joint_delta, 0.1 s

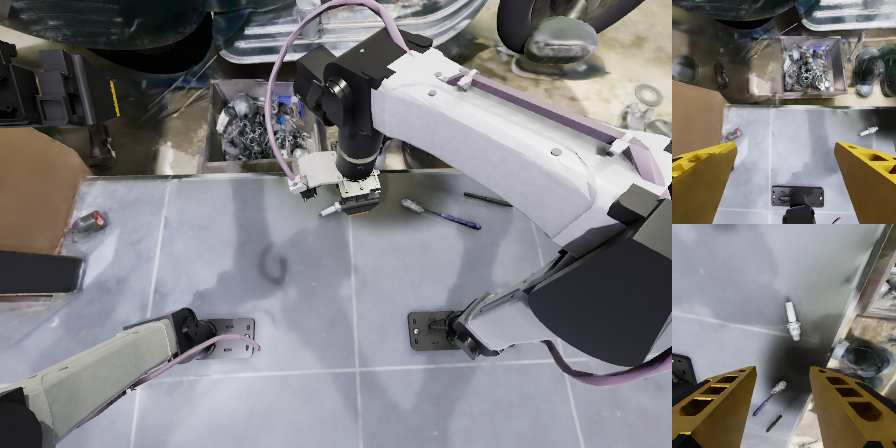R joints 39 104 87 -75 -3 -62, 249 -37 292, -6 2 -100, 98 19 -5, 51. L joints 14 77 99 -84 7 11, 276 299 484, 48 1 -88, 3 -100 1, 94. Camera 57 2 734, 28 -3 -96, -3 -100 2

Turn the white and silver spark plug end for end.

R527525519522519461499
